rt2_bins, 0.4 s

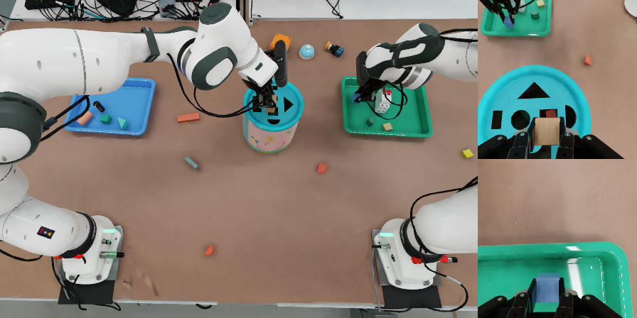R 544 -441 50, 3 21 -98, 100 -9 1, 29. L 388 -77 266, -2 -41 -91, -100 5 0, 30. Camera -98 3 1024, 36 2 -93, 1 -100 -2

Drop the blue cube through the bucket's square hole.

0 128 128 141 128 128 128 255 128 128 124 128 128 128 254
